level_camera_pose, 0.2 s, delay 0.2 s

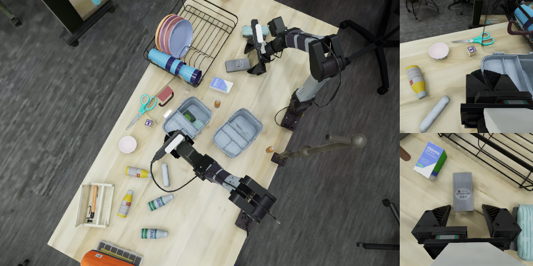R 219 1215 582, -66 75 -8, -12 0 99, 90. L -142 1151 210, -62 51 59, 69 0 72, 4. Camera 1244, -1 98 19, 100 1 0
R555804396434575492488500599090 L464788302438551559569500572004

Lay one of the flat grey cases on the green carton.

R555806393435575491487500599090 L464788302438551559569500572000
